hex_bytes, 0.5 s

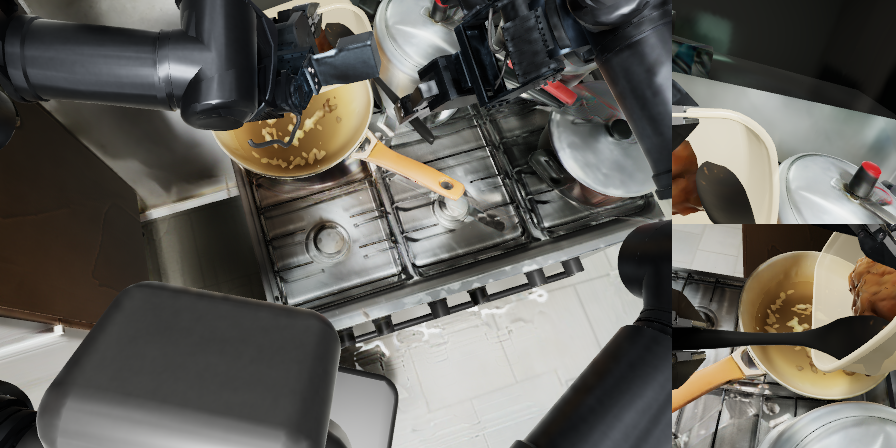R 108 586 350, -45 89 10, 84 39 38, 17. L -37 552 490, 22 36 91, 28 87 -41, 3. Camera 856, 0 96 30, 100 0 0

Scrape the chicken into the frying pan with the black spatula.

96297483B924707611FFF7F7846801A948918F0FFF
